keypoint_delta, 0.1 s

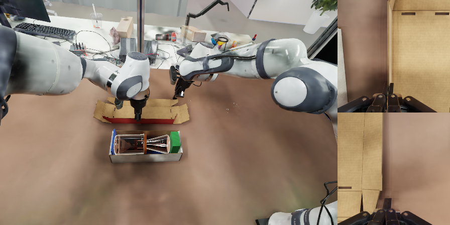R 127 690 697, -25 97 -2, -7 0 100, 0. L -66 674 508, 0 100 -2, -8 2 100, 4. Camera 717, 10 76 64, 99 -13 0

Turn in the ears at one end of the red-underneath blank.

R501498499499501501499500501 L494516491499499500500500509
